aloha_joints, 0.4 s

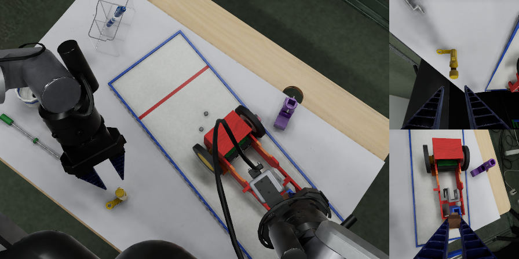R joints -69 -56 84 -125 -40 59 -66, 340 -65 188, 34 33 -88, 92 -30 24, 20. L joints -14 71 -42 -103 96 60 8, 183 229 110, -20 -46 -86, 92 -40 0, 37. Camera 146 -2 1197, 19 14 -97, 59 -81 0
[-0.250, 1.234, -0.729, -1.802, 1.675, 1.055, 0.131, 0.36, -1.205, -0.978, 1.459, -2.180, -0.706, 1.024, -1.155, 0.19]

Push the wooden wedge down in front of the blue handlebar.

[-0.250, 1.234, -0.729, -1.802, 1.675, 1.055, 0.131, 0.37, -1.236, -0.946, 1.489, -2.093, -0.767, 0.989, -1.261, 0.00]
